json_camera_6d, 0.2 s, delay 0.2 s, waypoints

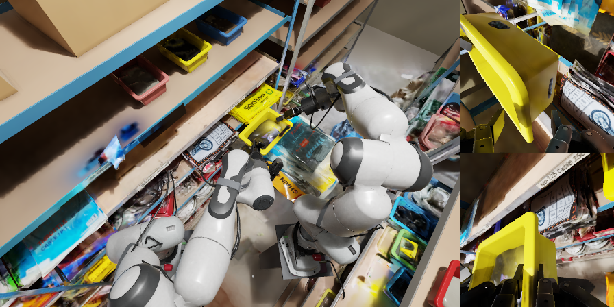R 232 -161 1055, -82 34 47, 46 -12 88, 19. L 91 -38 992, -3 -55 84, -44 76 48, 60. Camera 1198, -1 -46 -89
{"right": {"position": [0.232, -0.161, 1.055], "rotation": [-0.356, -0.932, 0.061, 0.456, -0.117, 0.882], "gripper": 0.019}, "left": {"position": [0.091, -0.038, 0.992], "rotation": [0.900, 0.349, 0.262, -0.436, 0.762, 0.480], "gripper": 0.060}}

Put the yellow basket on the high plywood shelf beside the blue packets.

{"right": {"position": [0.232, -0.161, 1.055], "rotation": [-0.359, -0.931, 0.063, 0.451, -0.114, 0.885], "gripper": 0.000}, "left": {"position": [0.098, -0.041, 0.994], "rotation": [0.907, 0.344, 0.242, -0.420, 0.767, 0.485], "gripper": 0.020}}
